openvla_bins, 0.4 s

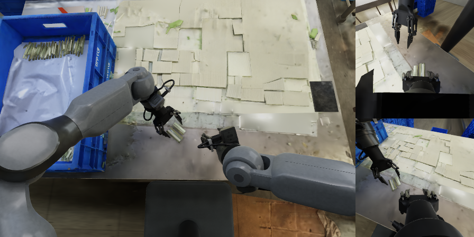R 129 52 794, -11 -21 97, 94 -33 4, 60. L -11 48 853, 42 56 72, -66 73 -18, 74. Camera 848, -5 -28 -96

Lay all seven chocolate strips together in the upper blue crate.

128 128 128 128 128 128 173 129 131 133 128 128 126 182
